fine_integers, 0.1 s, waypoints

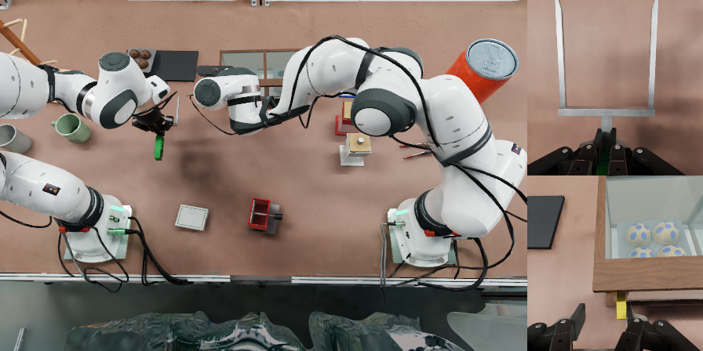R 432 143 72, 54 3 -84, 3 -100 -2, 50. L 274 338 102, 2 1 -100, 4 -100 -1, 12. Camera -234 -27 1034, 36 1 -93, 1 -100 -1
43228,14273,7183,-29889,-379,-8726,5018,27383,33781,10160,-31321,-664,-269,1234

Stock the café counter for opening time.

42939,15479,6698,-30162,-625,-8512,4958,27508,33646,10168,-31356,-681,-262,1
